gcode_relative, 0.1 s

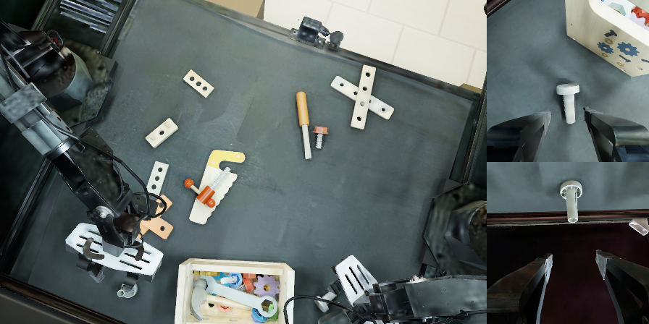R 322 -164 121, 64 0 -76, 0 100 0, 45. L 216 234 52, 29 -23 -93, -63 -78 0, 37. Camera 153 18 779, -17 -7 -98, -35 94 0

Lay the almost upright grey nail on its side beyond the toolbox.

T1 G91 G1 X0.0 Y0.0 Z0.0 A0.0 B0.0 C0.0 S45.8
T2 G91 G1 X0.0 Y0.0 Z16.9 A0.0 B0.0 C0.0 S38.1
